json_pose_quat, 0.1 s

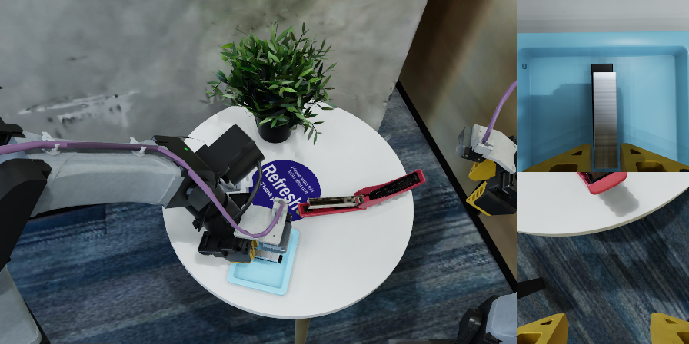R 254 -358 87, 15 44 -89, 94 -34 0, 42. L 180 3 22, -13 -43 -89, -97 26 1, 12. Camera -116 3 718, 54 -2 -84, -1 -100 1
{"right": {"position": [0.254, -0.358, 0.087], "rotation": [0.138, -0.794, -0.559, -0.194], "gripper": 0.042}, "left": {"position": [0.180, 0.003, 0.022], "rotation": [0.186, 0.593, -0.772, 0.134], "gripper": 0.012}}

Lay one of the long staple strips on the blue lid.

{"right": {"rotation": [0.138, -0.794, -0.560, -0.195]}, "left": {"position": [0.181, 0.002, 0.022], "rotation": [0.182, 0.594, -0.772, 0.131], "gripper": 0.005}}
